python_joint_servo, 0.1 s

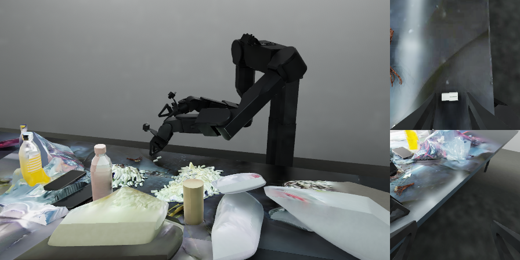R joints 3 6 -1 -112 -5 -1 43, 437 -236 126, 92 -2 -39, -1 -100 2, 99. L joints 52 -4 -79 62 58 21 -47, 536 -79 18, 42 -32 -85, -60 -80 0, 39. Camera 1005 1739 811, -33 -88 -34, -94 35 0
right.servo_j([0.049, 0.098, -0.019, -1.960, -0.080, -0.015, 0.744])
right.gripper.move(0.099)
left.servo_j([0.905, -0.076, -1.374, 1.083, 1.004, 0.369, -0.813])
left.gripper.move(0.039)

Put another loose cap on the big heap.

right.servo_j([0.049, 0.093, -0.015, -1.958, -0.074, -0.016, 0.742])
left.servo_j([0.904, -0.075, -1.375, 1.066, 1.005, 0.350, -0.802])
